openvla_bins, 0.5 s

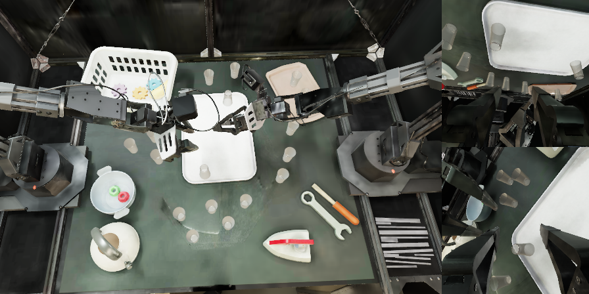R 0 -58 780, -87 15 47, 41 -31 86, 55. L -72 -19 760, 65 22 73, -20 -87 44, 53. Camera 842, 0 -41 -91

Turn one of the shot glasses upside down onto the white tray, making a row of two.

149 134 137 103 164 142 218 80 114 113 105 139 142 193
